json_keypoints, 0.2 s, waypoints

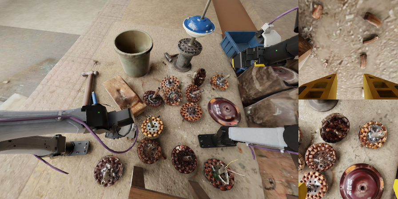R 277 -445 315, 46 -1 -89, 1 -100 1, 93. L 76 124 66, 5 -8 -100, -97 25 -7, 26. Camera -33 -5 617, 45 -5 -89, -5 -100 3
{"right": {"points": [222.2, -443.9, 421.7, 276.4, -388.1, 314.2, 278.0, -501.0, 315.8]}, "left": {"points": [69.8, 134.0, 185.0, 53.9, 129.8, 64.0, 98.1, 118.6, 67.2]}}

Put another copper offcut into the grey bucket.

{"right": {"points": [222.1, -443.8, 421.8, 276.4, -388.0, 314.4, 277.9, -501.0, 316.0]}, "left": {"points": [63.7, 137.9, 165.7, 41.7, 145.7, 45.8, 86.2, 134.8, 45.7]}}
